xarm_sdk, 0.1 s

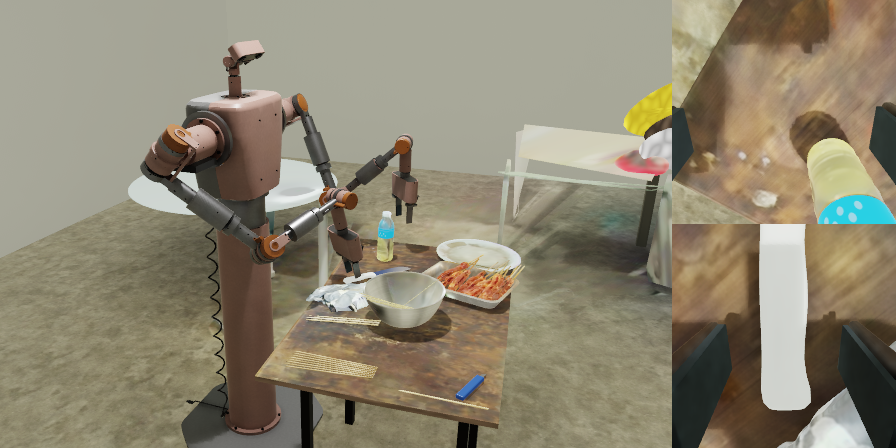R 359 97 38, 16 21 -96, 79 -62 0, 46. L 450 426 139, 0 4 -100, 66 -75 -3, 78. Camera 947 -1676 890, -32 88 -34, 94 34 0
right.set_servo_cartesian([359.1, 96.5, 38.1, 180.0, -15.4, 51.9])
right.set_gripper_position(501)
left.set_servo_cartesian([449.7, 425.8, 139.1, -178.5, -1.6, 41.2])
left.set_gripper_position(849)

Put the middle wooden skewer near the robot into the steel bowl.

right.set_servo_cartesian([360.9, 85.6, 84.7, 180.3, -15.2, 50.1])
right.set_gripper_position(67)
left.set_servo_cartesian([449.7, 426.0, 139.1, -178.4, -1.6, 41.3])
